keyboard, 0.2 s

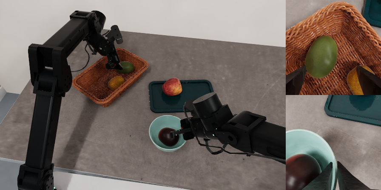R 131 615 366, -33 80 51, 92 17 34, 6. L -103 633 690, 47 87 15, 28 1 -96, 69. Camera 722, 0 78 63, 100 0 0

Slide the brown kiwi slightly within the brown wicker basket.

R> x6 L> a5 r3 s12 k5 q6 j1
